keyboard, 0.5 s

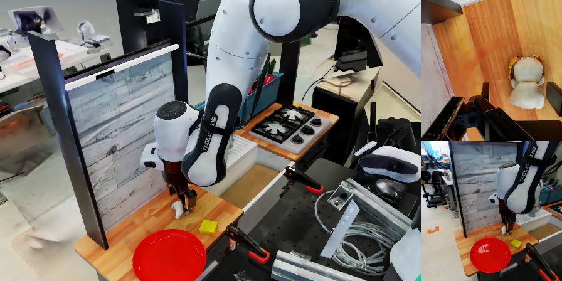R -91 717 755, -1 98 19, 60 16 -78, 68. Camera 752, 0 56 83, 100 0 0

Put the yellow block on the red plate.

> d39 r15 s40 k5 q18 l1
